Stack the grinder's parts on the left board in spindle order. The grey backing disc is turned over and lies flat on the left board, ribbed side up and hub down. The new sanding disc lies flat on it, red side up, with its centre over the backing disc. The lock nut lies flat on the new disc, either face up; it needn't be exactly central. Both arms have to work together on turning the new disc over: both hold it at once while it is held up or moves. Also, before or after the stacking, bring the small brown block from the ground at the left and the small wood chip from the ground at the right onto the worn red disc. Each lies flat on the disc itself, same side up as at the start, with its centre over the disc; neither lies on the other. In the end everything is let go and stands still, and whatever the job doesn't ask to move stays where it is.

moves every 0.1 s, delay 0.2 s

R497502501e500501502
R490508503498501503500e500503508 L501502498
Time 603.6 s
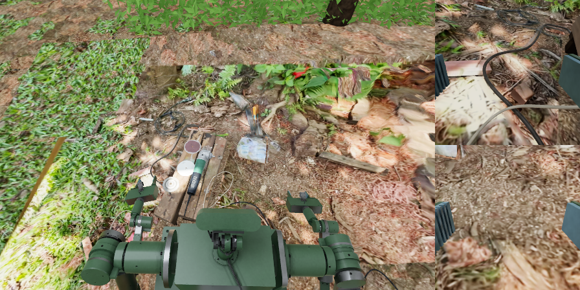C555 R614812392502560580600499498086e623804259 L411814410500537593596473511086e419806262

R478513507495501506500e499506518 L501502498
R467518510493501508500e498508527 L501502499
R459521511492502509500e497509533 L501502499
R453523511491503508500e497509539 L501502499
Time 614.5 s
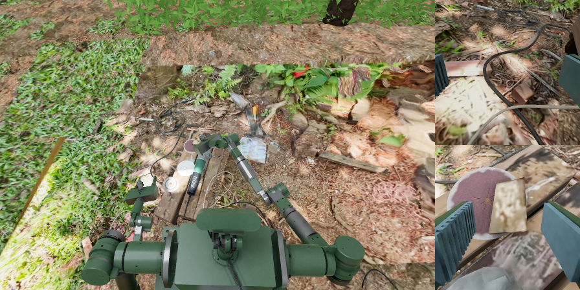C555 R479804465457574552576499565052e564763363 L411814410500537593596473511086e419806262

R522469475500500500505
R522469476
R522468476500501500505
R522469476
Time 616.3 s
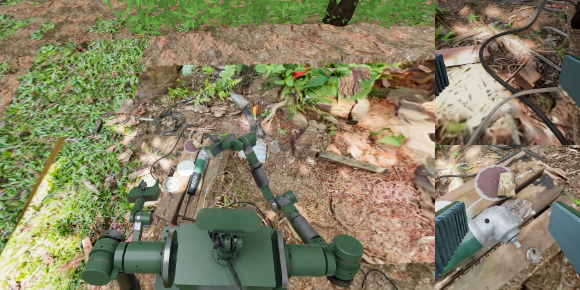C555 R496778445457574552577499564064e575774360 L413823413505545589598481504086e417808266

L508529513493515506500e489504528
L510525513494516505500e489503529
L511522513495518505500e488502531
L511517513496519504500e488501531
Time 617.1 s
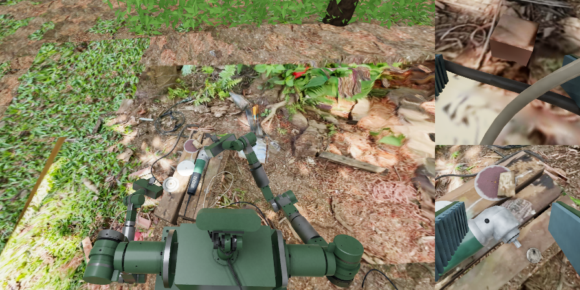C555 R496778445457574552577499564064e575774360 L422845423537562569589496455086e408810291

L508494509503514499500e492497522
L507492508504512499500e492497519
L506492507504510499500e494497515
L504493505503507499500e496498511
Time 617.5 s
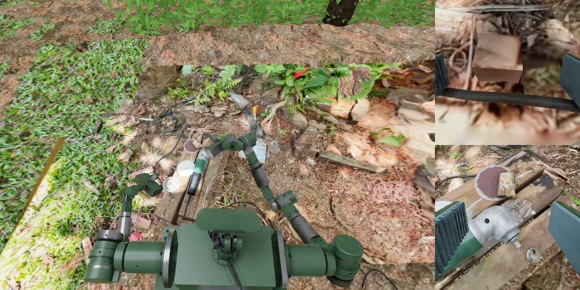C555 R496778445457574552577499564064e575774360 L426845427551561561578498437086e404809301

L502495503502504499500e497499507
Le499499502
hold
hold
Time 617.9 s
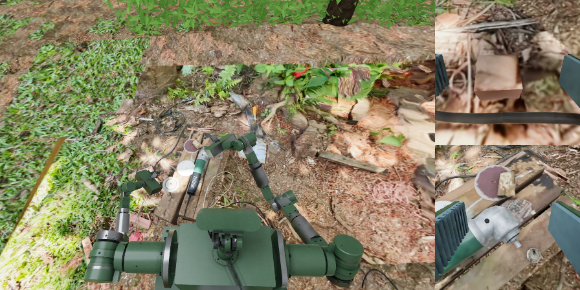C555 R496778445457574552577499564064e575774360 L427842429558557558570500429086e402808305

hold
hold
L501505504500498500467
L501511508500496500467
L502510506500498500482
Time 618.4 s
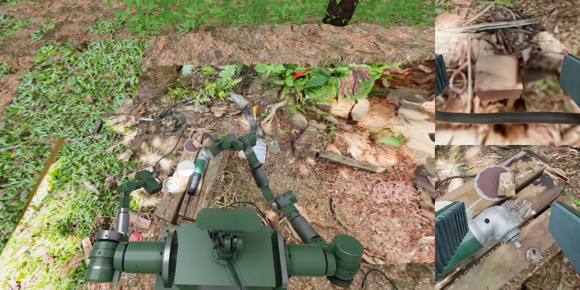C555 R496778445457574552577499564064e575774360 L427842429558557558571500429078e403808306

L503507504
L502503502500500500460
L501500501500500500460
L500500500500500500462
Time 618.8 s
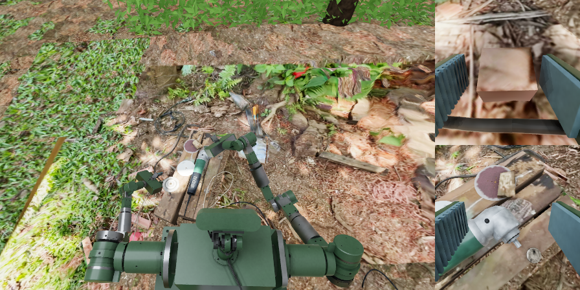C555 R496778445457574552577499564064e575774360 L427846431556557559572500431047e404808306

L500500500500500500465
L500500500500500500465
L500500500500500500465
L493487493
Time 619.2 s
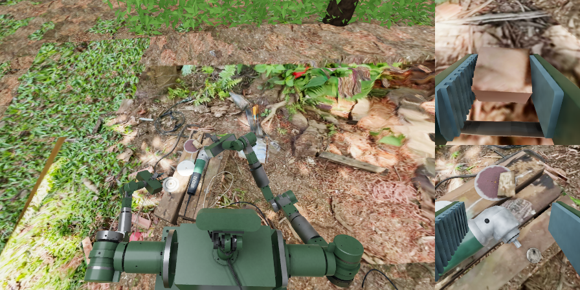C555 R496778445457574552577499564064e575774360 L428846431557557559572500431036e404808306

L485474486
L484462484
L486455485
L491450492
L497449498
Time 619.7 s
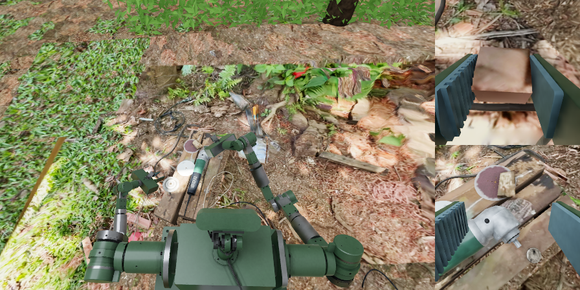C555 R496778445457574552577499564064e575774360 L424836427557557559572500431036e401808304

L508452505500503500490
L516452511500505500490
L526458518501508501490
L532464522501510501490
